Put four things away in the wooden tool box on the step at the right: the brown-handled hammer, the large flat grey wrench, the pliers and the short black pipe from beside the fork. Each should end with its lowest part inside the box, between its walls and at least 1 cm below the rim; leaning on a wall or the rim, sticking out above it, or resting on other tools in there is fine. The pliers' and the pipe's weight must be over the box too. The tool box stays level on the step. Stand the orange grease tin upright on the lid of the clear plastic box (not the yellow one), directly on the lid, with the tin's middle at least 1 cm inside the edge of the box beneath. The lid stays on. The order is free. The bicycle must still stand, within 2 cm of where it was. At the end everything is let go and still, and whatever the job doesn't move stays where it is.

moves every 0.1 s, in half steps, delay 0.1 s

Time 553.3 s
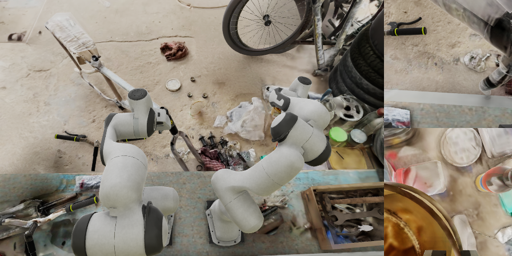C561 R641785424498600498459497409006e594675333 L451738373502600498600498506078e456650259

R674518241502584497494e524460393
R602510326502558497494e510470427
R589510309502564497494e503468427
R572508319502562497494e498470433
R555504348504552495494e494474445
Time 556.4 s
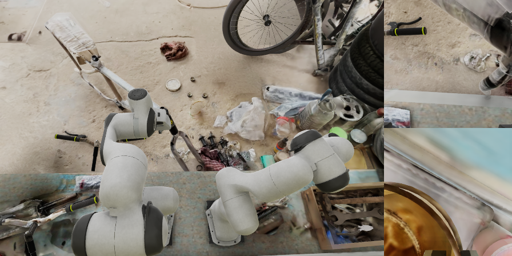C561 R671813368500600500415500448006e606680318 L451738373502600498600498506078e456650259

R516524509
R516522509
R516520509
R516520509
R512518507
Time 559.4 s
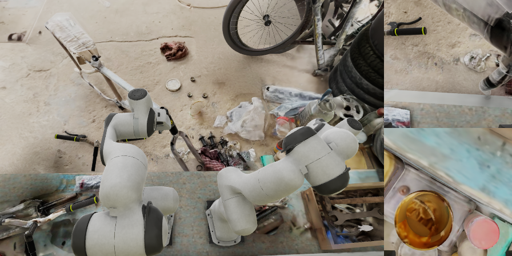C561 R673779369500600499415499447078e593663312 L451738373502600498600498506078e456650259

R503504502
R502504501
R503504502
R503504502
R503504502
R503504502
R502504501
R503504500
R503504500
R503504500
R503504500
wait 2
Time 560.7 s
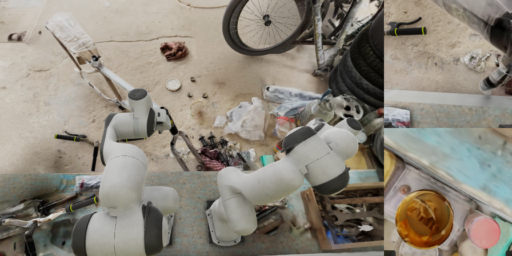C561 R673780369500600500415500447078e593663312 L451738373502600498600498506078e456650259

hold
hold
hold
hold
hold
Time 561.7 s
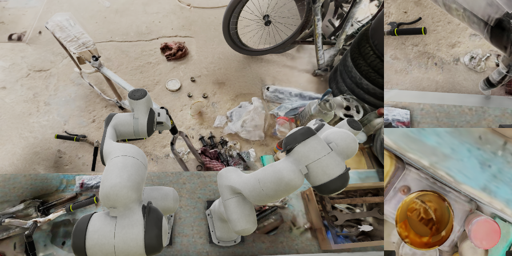C561 R673780369500600500415500447078e593663312 L451738373502600498600498506078e456650259

hold
hold
hold
hold
hold
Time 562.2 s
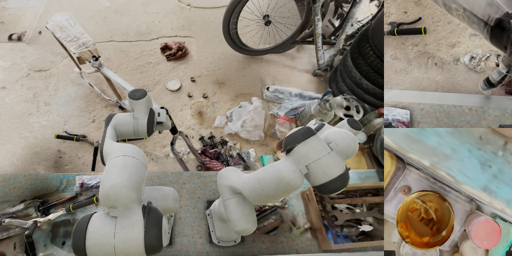C561 R673780369500600500415500447078e593663312 L451738373502600498600498506078e456650259

done
